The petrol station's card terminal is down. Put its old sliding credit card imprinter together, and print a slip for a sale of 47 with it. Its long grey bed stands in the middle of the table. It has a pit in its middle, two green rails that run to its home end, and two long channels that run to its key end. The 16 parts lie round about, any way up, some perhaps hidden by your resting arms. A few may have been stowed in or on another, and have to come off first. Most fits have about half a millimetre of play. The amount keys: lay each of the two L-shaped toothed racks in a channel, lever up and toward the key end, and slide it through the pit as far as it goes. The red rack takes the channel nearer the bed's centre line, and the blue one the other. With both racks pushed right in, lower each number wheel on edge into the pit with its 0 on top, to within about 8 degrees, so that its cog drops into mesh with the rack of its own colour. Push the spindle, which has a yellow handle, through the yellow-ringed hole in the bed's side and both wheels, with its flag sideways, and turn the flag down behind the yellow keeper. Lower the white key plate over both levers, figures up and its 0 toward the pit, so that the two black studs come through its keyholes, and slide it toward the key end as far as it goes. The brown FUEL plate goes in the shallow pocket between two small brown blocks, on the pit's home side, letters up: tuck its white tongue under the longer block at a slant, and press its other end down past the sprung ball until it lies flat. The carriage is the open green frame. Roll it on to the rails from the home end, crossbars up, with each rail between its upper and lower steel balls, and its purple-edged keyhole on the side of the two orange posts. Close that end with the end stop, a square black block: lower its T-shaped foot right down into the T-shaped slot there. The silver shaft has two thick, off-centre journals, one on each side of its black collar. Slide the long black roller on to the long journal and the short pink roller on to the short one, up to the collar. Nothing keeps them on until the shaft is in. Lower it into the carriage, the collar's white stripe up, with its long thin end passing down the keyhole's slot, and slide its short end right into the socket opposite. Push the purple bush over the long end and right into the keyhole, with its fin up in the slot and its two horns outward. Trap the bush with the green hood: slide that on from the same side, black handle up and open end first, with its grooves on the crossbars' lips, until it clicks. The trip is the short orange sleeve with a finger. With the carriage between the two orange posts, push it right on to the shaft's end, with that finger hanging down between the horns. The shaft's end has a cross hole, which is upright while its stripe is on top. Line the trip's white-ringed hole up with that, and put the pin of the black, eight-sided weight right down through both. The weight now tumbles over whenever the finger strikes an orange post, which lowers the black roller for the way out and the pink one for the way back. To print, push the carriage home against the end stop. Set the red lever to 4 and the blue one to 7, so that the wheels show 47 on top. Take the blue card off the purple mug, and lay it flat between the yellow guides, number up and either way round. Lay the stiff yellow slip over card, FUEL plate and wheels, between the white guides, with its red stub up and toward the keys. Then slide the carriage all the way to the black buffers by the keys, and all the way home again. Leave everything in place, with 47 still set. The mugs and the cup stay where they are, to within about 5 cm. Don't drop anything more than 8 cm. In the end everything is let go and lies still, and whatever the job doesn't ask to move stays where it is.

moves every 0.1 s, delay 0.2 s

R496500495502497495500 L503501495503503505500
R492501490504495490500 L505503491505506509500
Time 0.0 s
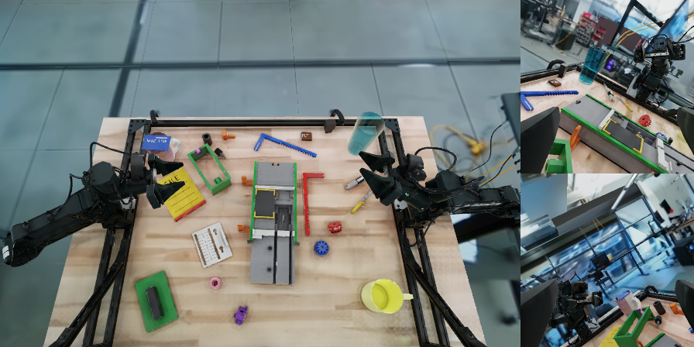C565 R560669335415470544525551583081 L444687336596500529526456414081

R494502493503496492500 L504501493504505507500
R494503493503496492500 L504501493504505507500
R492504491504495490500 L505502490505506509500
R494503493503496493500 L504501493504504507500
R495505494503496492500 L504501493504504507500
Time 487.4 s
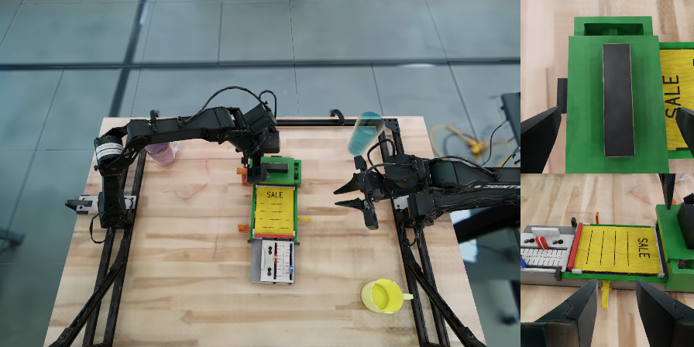C565 R547689317415553499499500600027 L505704350550587497495500400069

L503506500500500500480
L503504499500500500492
L503504499
L503504500
L503504500
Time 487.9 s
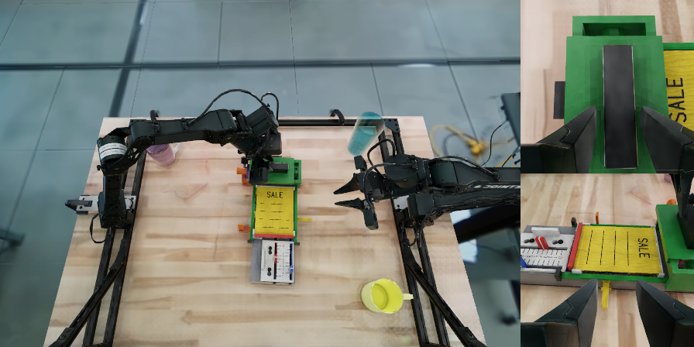C565 R547689317415553499499500600027 L506707350549587497495500400030

L503504500
L502505499
L502505500
L503504500
L503505500
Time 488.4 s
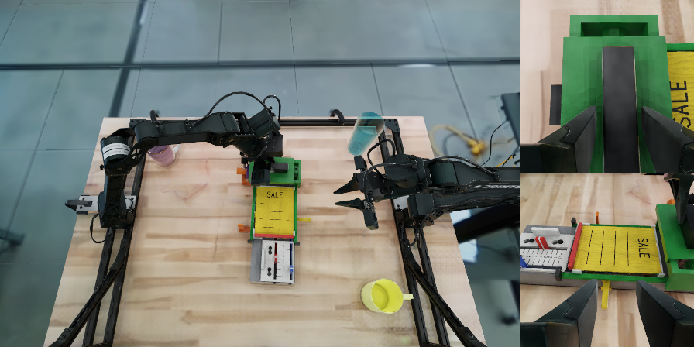C565 R547689317415553499499500600027 L508709350550587497495500400030

L503504500
L501502499500500500492
L500500500500500500492
L500501500500500500495
hold
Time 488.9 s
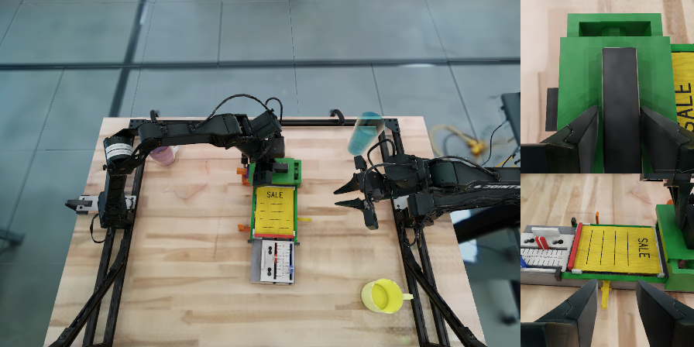C565 R547689317415553499499500600027 L509710350549587497495500400024

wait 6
L500500494
L499500488
L499500485
L499500485
L499500485
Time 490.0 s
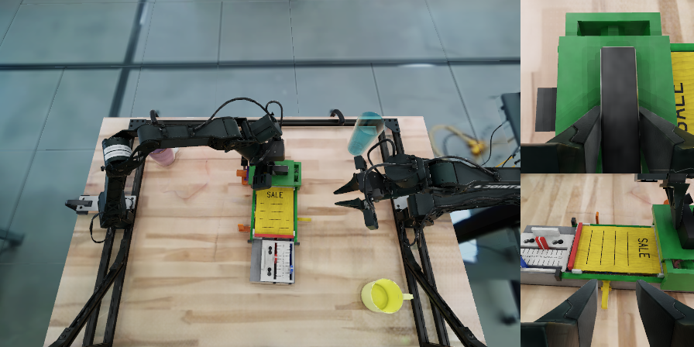C565 R547689317415553499499500600027 L508710346549587497495500400023

L499499485
L499499486
L500499489
L500499489
L499499487
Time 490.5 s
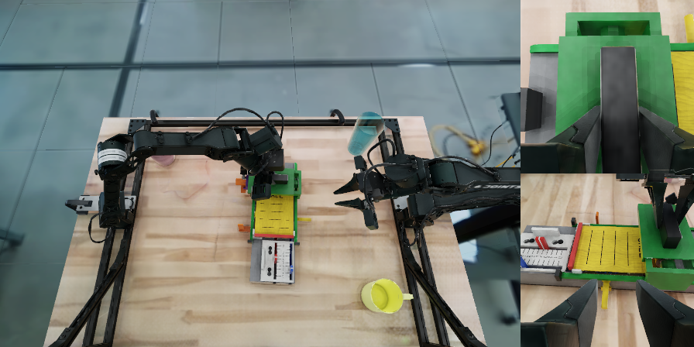C565 R547689317415553499499500600027 L508710339549587497495500400023

L499500485
L499500484
L499499486
L500499486
L499500485
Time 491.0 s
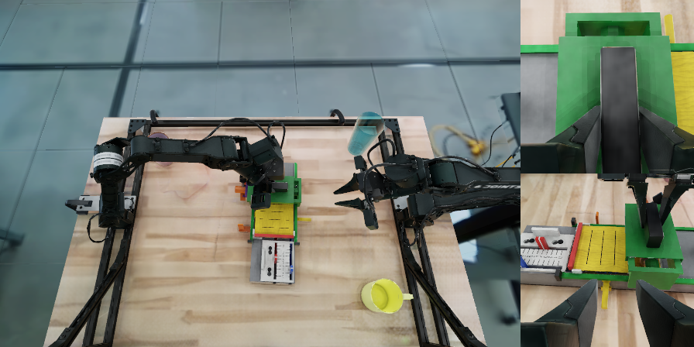C565 R547689317415553499499500600027 L508710332549587497495500400023

L499500489
L499499489
L500499488
L499500485
L499499485
